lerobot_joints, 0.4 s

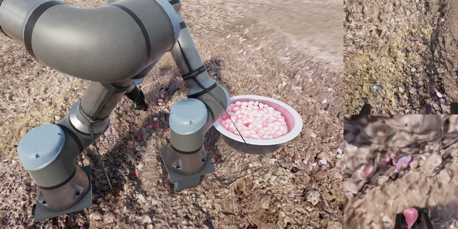R joints -56 -124 -121 -37 67 -29, 505 -162 19, 6 -44 -89, 90 -37 24, 25. L joints -45 -53 -111 -86 70 41, 372 265 532, 47 -1 -88, 0 -100 1, 88. Camera -505 9 753, 75 -25 -61, -31 -95 0
{"right_j1.pos": -56.2, "right_j2.pos": -124.2, "right_j3.pos": -121.1, "right_j4.pos": -37.5, "right_j5.pos": 66.5, "right_j6.pos": -29.0, "right_grip.pos": 29, "left_j1.pos": -44.6, "left_j2.pos": -52.6, "left_j3.pos": -111.2, "left_j4.pos": -85.7, "left_j5.pos": 70.0, "left_j6.pos": 41.2, "left_grip.pos": 100}

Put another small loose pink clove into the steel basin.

{"right_j1.pos": -56.2, "right_j2.pos": -124.4, "right_j3.pos": -121.1, "right_j4.pos": -37.2, "right_j5.pos": 66.5, "right_j6.pos": -29.0, "right_grip.pos": 0, "left_j1.pos": -44.6, "left_j2.pos": -52.6, "left_j3.pos": -111.2, "left_j4.pos": -85.7, "left_j5.pos": 70.0, "left_j6.pos": 41.2, "left_grip.pos": 100}
